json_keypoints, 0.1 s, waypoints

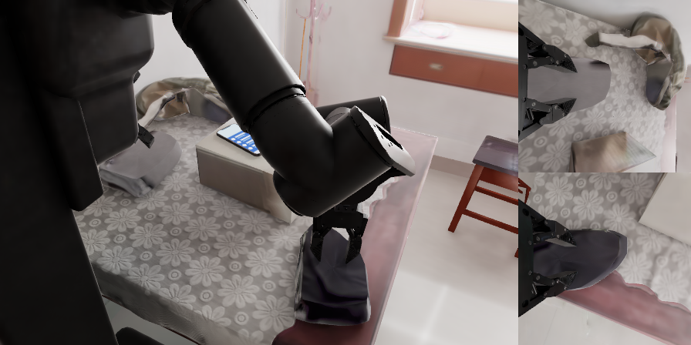R 170 -431 66, 0 0 -100, 35 -94 0, 53. L 303 209 104, 52 -2 -85, -4 -100 0, 52. Camera -463 -568 749, 72 37 -59, 46 -89 1
{"right": {"points": [169.8, -431.1, 186.0, 157.1, -396.5, 66.1, 183.1, -465.2, 66.0]}, "left": {"points": [240.4, 211.6, 206.4, 301.5, 173.1, 104.0, 304.1, 245.1, 103.8]}}

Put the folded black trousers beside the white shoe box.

{"right": {"points": [169.7, -431.1, 186.1, 164.3, -415.5, 66.1, 175.9, -446.2, 66.0]}, "left": {"points": [241.9, 221.8, 204.4, 304.9, 203.3, 102.6, 306.1, 235.7, 102.6]}}
